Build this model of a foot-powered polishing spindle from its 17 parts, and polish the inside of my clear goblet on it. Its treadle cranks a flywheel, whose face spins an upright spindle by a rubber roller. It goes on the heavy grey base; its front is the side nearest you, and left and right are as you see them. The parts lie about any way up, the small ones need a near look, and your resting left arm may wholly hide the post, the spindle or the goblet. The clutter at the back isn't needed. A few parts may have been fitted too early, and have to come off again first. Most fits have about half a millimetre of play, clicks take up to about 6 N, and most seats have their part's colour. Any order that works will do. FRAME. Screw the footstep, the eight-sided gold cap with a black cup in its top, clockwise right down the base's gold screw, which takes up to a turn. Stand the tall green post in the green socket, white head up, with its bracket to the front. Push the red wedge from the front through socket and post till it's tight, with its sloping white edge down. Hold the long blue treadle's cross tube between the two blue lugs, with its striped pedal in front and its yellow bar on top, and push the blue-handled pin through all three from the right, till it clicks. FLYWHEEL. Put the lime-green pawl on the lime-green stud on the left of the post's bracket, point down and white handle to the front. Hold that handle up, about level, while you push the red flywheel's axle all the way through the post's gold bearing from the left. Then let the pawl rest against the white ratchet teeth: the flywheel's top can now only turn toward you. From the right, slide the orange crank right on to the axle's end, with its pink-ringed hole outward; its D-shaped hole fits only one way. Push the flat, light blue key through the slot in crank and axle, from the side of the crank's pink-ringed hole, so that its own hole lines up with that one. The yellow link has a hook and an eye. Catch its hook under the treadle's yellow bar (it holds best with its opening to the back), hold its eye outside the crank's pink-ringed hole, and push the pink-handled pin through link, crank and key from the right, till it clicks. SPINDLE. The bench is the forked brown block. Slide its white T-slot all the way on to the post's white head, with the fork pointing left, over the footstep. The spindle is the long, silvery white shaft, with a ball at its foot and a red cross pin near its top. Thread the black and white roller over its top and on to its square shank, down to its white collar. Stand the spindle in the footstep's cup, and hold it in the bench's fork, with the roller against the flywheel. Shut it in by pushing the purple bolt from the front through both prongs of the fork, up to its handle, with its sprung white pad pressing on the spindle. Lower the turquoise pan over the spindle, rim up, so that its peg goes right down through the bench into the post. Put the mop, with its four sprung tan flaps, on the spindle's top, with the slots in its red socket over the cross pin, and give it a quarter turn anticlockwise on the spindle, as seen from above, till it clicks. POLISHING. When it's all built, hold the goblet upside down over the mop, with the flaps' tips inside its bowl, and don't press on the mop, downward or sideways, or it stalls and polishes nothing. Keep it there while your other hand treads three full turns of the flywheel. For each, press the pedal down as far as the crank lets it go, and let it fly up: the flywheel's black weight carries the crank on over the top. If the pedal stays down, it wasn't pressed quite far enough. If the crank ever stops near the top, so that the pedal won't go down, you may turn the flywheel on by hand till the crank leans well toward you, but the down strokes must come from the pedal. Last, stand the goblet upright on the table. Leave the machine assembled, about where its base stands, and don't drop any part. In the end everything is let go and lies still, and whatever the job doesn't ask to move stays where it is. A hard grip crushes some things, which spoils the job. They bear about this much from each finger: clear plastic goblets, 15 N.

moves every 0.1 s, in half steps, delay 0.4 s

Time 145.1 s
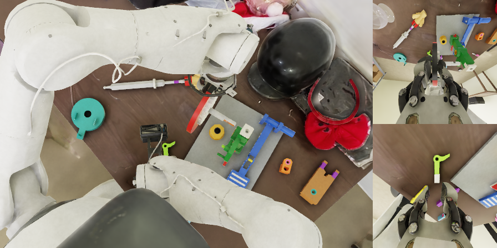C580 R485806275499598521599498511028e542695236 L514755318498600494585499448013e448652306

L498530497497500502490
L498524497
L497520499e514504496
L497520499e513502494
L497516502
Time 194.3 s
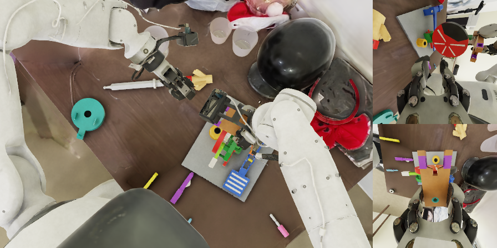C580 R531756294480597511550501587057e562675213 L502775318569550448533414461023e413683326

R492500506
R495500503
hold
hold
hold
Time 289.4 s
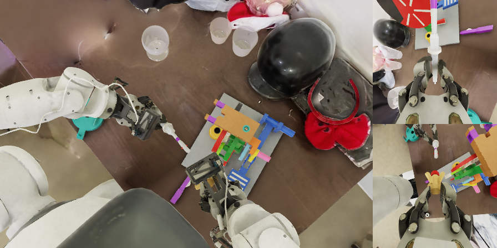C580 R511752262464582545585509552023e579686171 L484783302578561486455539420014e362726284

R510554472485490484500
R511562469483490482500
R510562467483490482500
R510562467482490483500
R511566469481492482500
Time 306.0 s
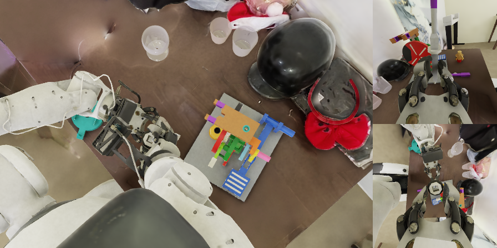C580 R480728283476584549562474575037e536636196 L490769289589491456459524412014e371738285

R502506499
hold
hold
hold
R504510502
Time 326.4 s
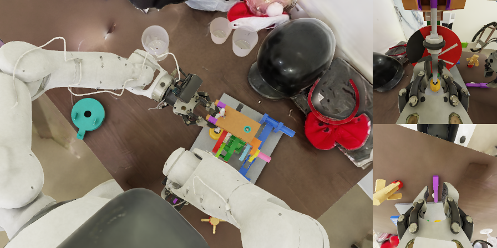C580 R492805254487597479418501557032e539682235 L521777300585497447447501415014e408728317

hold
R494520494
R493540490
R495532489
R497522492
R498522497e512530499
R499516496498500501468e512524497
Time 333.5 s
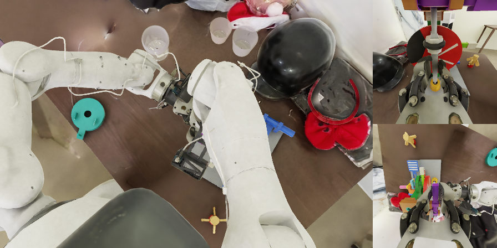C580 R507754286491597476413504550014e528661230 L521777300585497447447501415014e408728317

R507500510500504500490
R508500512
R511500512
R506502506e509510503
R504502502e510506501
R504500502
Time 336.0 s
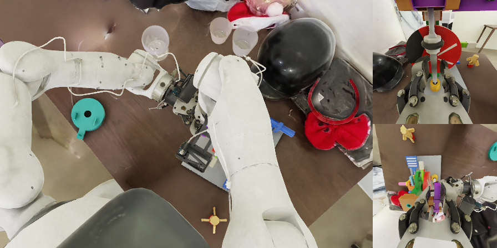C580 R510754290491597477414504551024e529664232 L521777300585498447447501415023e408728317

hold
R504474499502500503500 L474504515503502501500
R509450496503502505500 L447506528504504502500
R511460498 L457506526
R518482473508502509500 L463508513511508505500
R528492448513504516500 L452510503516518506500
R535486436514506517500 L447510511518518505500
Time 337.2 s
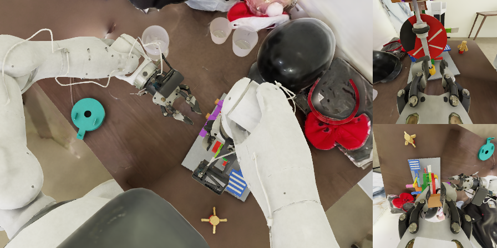C580 R516746280478597488417488554024e544654216 L505780304577508436436508424023e403723319

R535490436513506516500 L448512508517518508500
R533490437514506517500 L450508507516518506500
R535490436515506516500 L446510509518518505500
R535490436515506516500 L448510508518518505500
R519494463508504509500 L442512507519520507500
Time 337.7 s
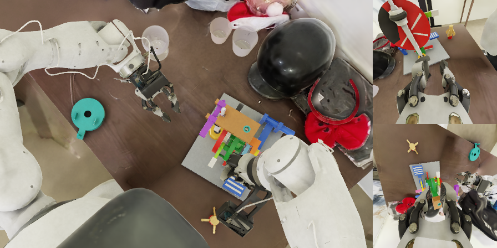C580 R524743264463593502422468554024e558652192 L491785305564524427423514437023e400717320

R507500488 L433514508522522507500e489466505
L452508508516516506500e492470506
L452508508516516506500
L440512507521522506500
L451510506515516504500
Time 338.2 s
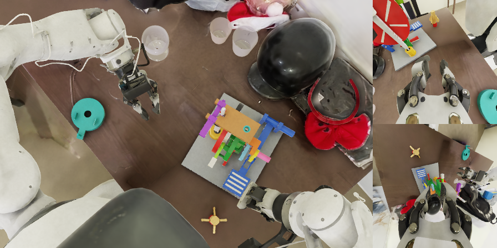C580 R530741252453587513429454553024e566655171 L476789306548541422413518455023e397712321

L454508507515516504500
L438514508520522508500
L451508506516516506500
L453508505515516504500
L440514507521522506500
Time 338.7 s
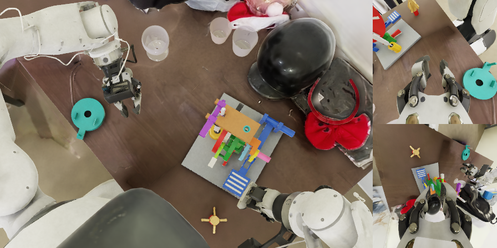C580 R531741252453587513429454553024e566655171 L462792308533555423406518473023e393706321

L453510505515516504500
L453508505515516504500
L439514509522522507500
L454510507516516506500
L459508503513516506500
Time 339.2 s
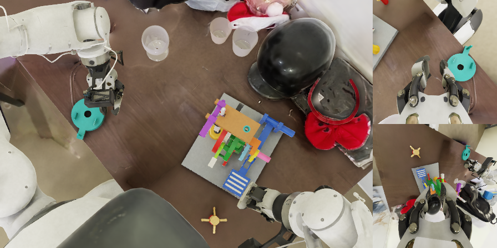C580 R531741252453587513429454553024e566655171 L447796309516569429401515492023e388702319

L448512505516518506500
L450510504515516504500
L475504502508508502500
L482504502508508502500
L476506504509510503500
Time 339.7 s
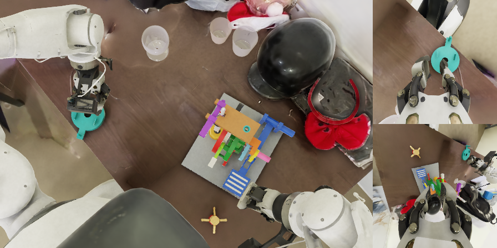C580 R531741252453587513429454553024e566655171 L434800311500579439401508511023e383699317

L475504502507508503500
L481504503506506501500
L485504503506504501500
L487502502506504501500
L487502502506506501500
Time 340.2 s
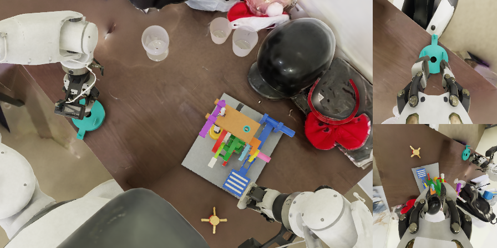C580 R531741252453587513429454553024e566655171 L426802312492584447402504521023e380697315

L487502502506506501500
L487502502
L494502502
hold
hold
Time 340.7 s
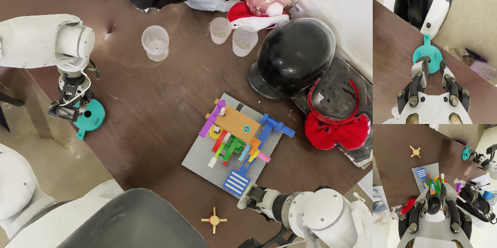C580 R531741252453587513429454553024e566655171 L422803312488586451403501526023e378697314

hold
L498520489
L495538482503502501500
L493528483
L496518486
L497520488
L496514491498500501477
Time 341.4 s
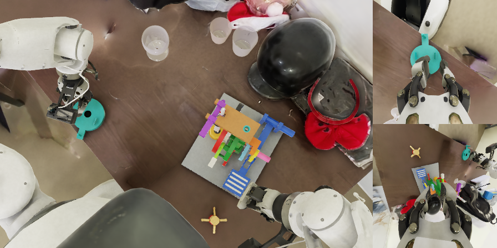C580 R531741252453587513429454553024e566655171 L421805312488587453404501526023e377697313

L497504495498500501477
L500500500500500500488
hold
hold
hold
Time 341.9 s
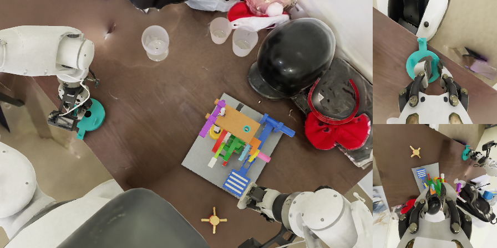C580 R531741252453587513429454553024e566655171 L420810309487587453404500527008e379698314

L500484500
L500470500
L504462502
L504462502
L504476502
L504492502
hold
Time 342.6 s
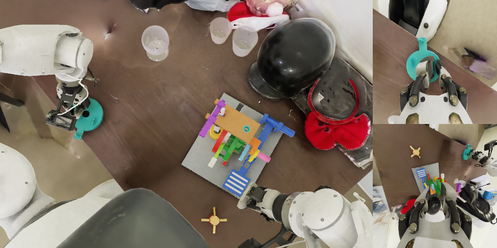C580 R531741252453587513429454553024e566655171 L419807309486587453404500527004e377697313

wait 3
R478492522502498511496 L516486499502500489497
R459484544506498520500 L530472495503498476497
R456480549507498522500 L534468494506498472497
R457480550507500522500 L534470494507498474497
R453480553508500523500 L538468492504498473497
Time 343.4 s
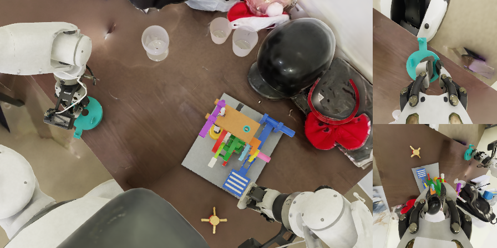C580 R530740253452587513429453552023e566656171 L420802309488587453404501527004e374695311

R455482551507498522500 L533468492505500475497
R455482551507498522500 L534470494507500474497
R452480554508498523500 L538468492506498472497
R454480550507498522500 L533468492505498475497
R456480549507498522500 L532468493505498475497
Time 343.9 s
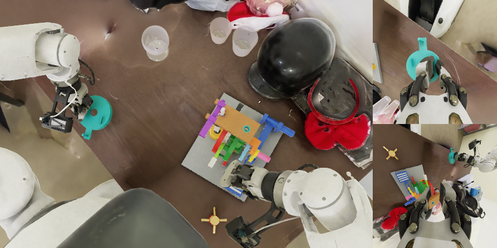C580 R519736265436575518439437549021e568659180 L429795307509590457406522526004e366692304

R453480553508500523500 L536468493504498473497
R457482550507500522500 L533470492505498475497
R456480549507498522500 L533470492505500475497
R453478553507498524500 L535468491506500472497
R454480550505498523500 L531470492505498475497
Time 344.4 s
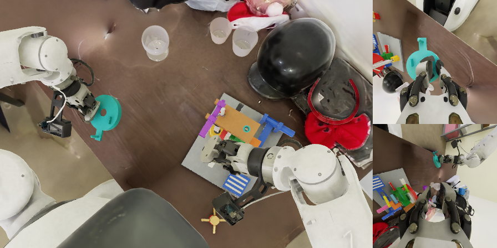C580 R507731278423560521452423543021e569665191 L438787305531587461413542526004e360690296

R454482550507500522500 L529470490503498476497
R453478553508500523500 L535468491505498475497
R456480549507498522500 L533470492505498475497
R476488528503498512500 L538464489506498470497
R492496510 L544458487506498465497
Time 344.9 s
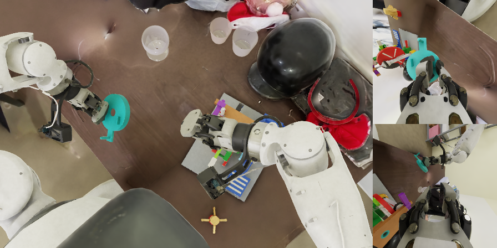C580 R495726290412542523468413538021e568672203 L446779303550579465425560528004e356690289

R502496503 L548454485506498462497
R500496500 L549454487506498462497
L548454485506498462497
L548454485506498462497
L548454485506498462497
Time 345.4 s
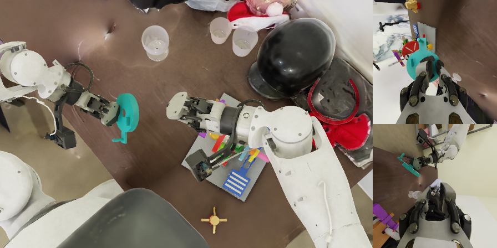C580 R489723298408531524478409534021e566678210 L457769301571564470444577531004e353690283

L548454485506498462497
L545458485504500466497
L537466487503500472497
L529474490504500478497
L514486493502500489497
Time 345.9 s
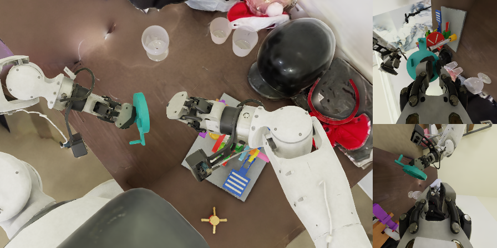C580 R489723298408531524478409534021e566678210 L470756298590537476473589536004e353691282

L513488494501500490497
L516484494501500487497
L516486494501500487497
L512490497502500492497
L509492496502500492497
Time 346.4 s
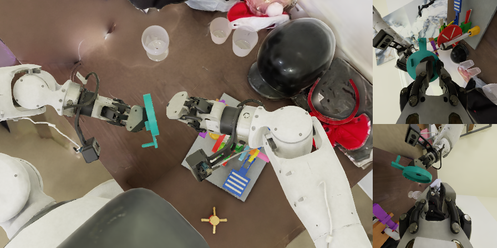C580 R489723298408531524478409534021e566678210 L477749296596519477491591540004e355693286

L511490498502500492497
L509492496500500493497
L509490496502500492497
L506496498
hold
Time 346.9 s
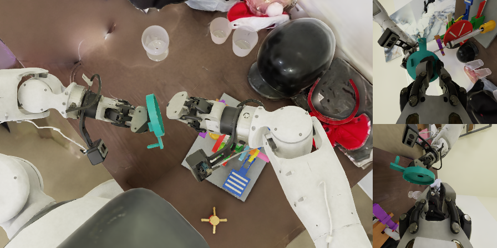C580 R489723298408531524478409534021e566678210 L480746295597511478499591541004e356694289

hold
hold
hold
R487506506
R478510510
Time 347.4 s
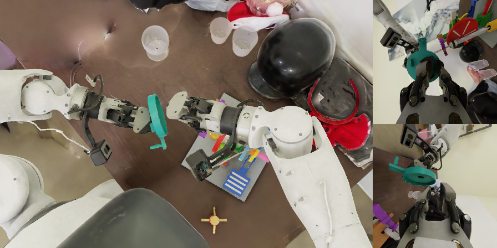C580 R489723298408531524478409534021e566678210 L482745295597507478503591542004e357694291

R474510508
R481508508501502502500
R484506506
R485506503
R485504503
R485506503
R485506503
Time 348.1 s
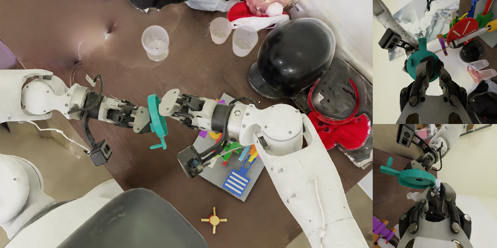C580 R484724300408530525479408534021e565679212 L482745295597507478503591542004e357694292

R489504502
R494502502500500500480
R498502501500500500480
R498500501500500500491
hold
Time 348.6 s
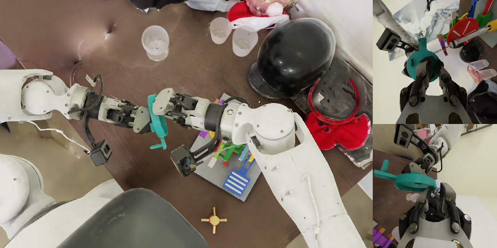C580 R481725300408530525479408534021e564679214 L482745295597507478503591542004e357694292

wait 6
L500500500500500500514
L500500500500500500510
L500500500500500500507
hold
hold
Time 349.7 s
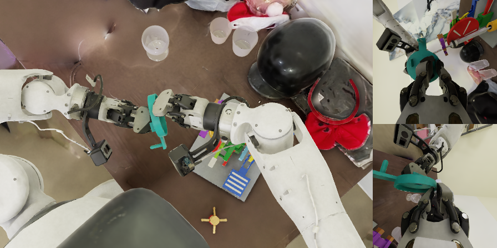C580 R481726301408530525479408534005e563679214 L482744295597506478503591542005e357694292

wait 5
R509494499506496487497 L479498504
R515488497514492474497 L459498510
R517480501518490469497 L462520533492488503500
R519480499517490467497 L474540548488480503500
R520482501517490467497 L480552549485478503500
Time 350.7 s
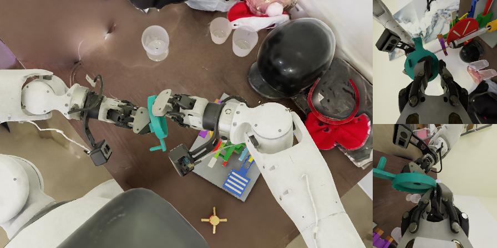C580 R481725300408531525478408533004e563678214 L481744294597507478504591542013e357694291

R520484501518490469497 L484556549483478504500
R513490501511494481497 L493536529489486502500
R512490499510494479497 L498514508
R517490496513492472497
R518486498517490467497 Le493508490
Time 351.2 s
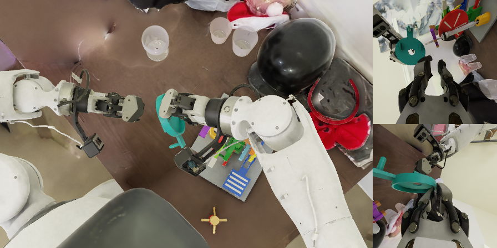C580 R485722300418552522451415517004e559668212 L474752304599506490497594534013e356694289

R518490498517488467497 Le494508487
R518492498517488467497
R518494498515490468497
R519496499517490467497
R519500499517490467497
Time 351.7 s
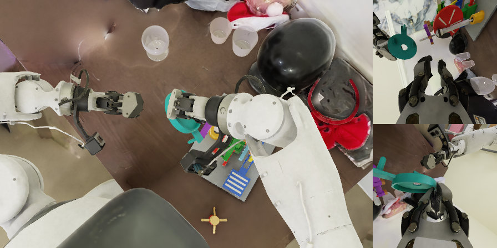C580 R490720299430567524431427503004e555659210 L473755306600507494495595531013e357695291

R521506498517490467497
R521510498515490468497
R523518499515490468497
R526524500517490467497 Le494508487
R529534497515490468497 Le494510487
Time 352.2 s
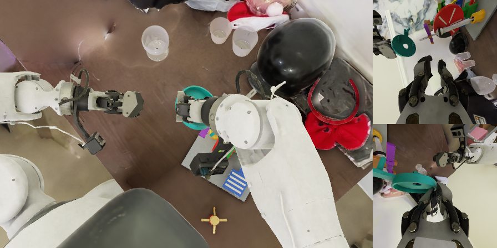C580 R495720299449581529414451486004e549651207 L474755307600507494496595531013e357696290

R528536498513490472497
R518528498508494480497
R513522498506496487497e483488499
R514520500507496488497
R517520501505498489497
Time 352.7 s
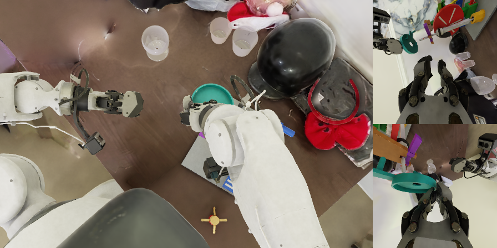C580 R502726299470588537406480473004e544645204 L473755307600507494495595531013e356697289

R512516499503498491497
R510514501502498492497 Le494508487
R507512500503498493497 Le494510487
R508510502504500495497
R510512501503500493497
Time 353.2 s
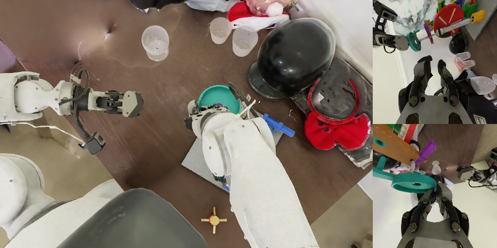C580 R505732299479589541405492469004e542643204 L474755307600507494496595531013e356697289

R508510502503498493497
R504504499
hold
hold
hold
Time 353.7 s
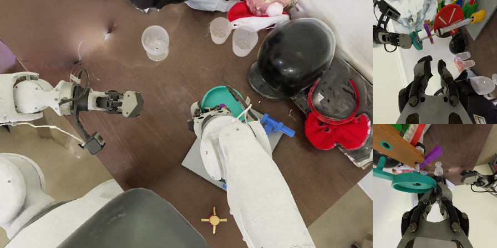C580 R507735299483589543406498467004e541643204 L473755307600507494495595531013e355698288

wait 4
R500512500
R500524500
R499522498
R499520498
R500518500
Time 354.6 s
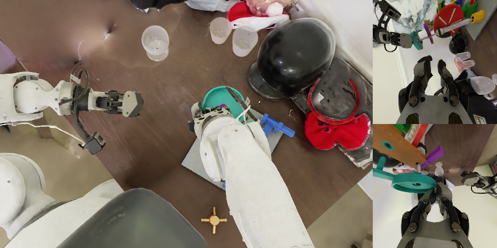C580 R508736299484589543406499467004e541643205 L474755307600507494495595531013e355698287

R501520497
R499518498499500498497
R499516498
R499514498
R500514500
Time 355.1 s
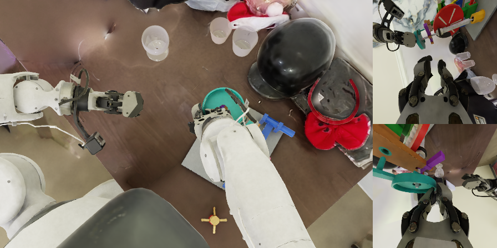C580 R508740299484589544406499467004e541644206 L474755307600507494495595531013e355698287

R499514498
R499510498
R499506498
hold
hold
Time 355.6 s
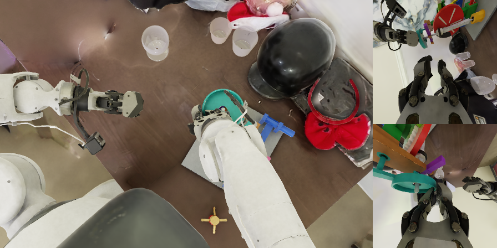C580 R508743299485589544406500467004e541645208 L474755307600507494495595531013e355698287

hold
hold
hold
R500504500
R500510500
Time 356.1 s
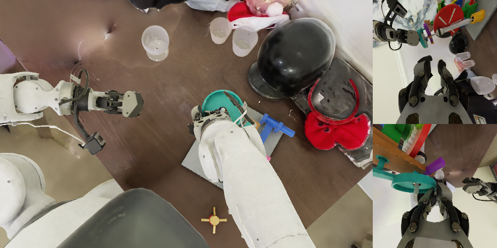C580 R508744299485589543406500467004e541645208 L474755307600507494495595531013e355698287

R499514498
R501514497
R502512499
R502512499
R500506500
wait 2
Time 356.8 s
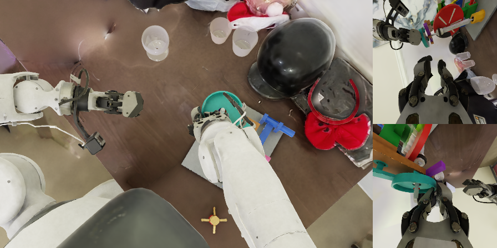C580 R508746299485589543406500467004e541646209 L474755307600507494495595531013e355698287

hold
R499506498500498500497
R499512498
R499514498
R499514498
R501510497
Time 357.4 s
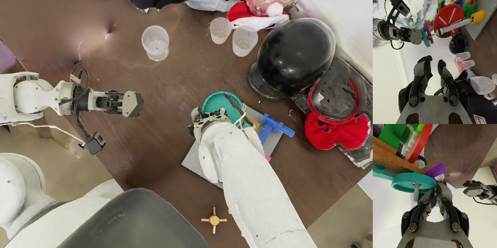C580 R508748299485589543406500466004e541647210 L474755307600507494495595531013e355698287

R501504497
hold
hold
hold
R502502499500500500514
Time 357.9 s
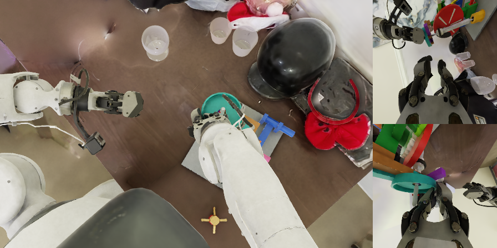C580 R508750299484589543406500466004e541648211 L474755307600507494495595531013e355698287

R502502499502500499510
R500502500500500500507
hold
R499496503
hold
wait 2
